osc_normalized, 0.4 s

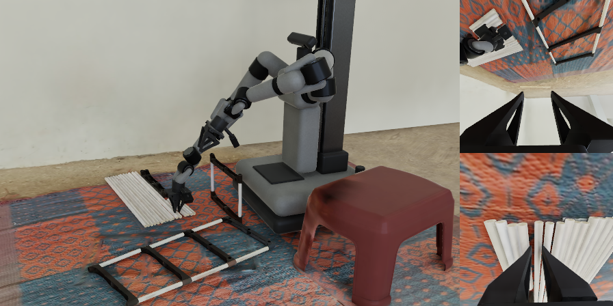R 491 -141 18, 11 2 -99, 97 20 11, 17. L 437 72 371, 61 -11 -79, 17 98 0, 48. Camera 915 1701 966, -32 -88 -34, -94 34 0

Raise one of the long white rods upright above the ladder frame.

[0.012, 0.012, 0.006, 0.007, -0.004, -0.001, 0.59, 0.000, 0.000, 0.000, 0.000, 0.000, 0.000, -0.07]
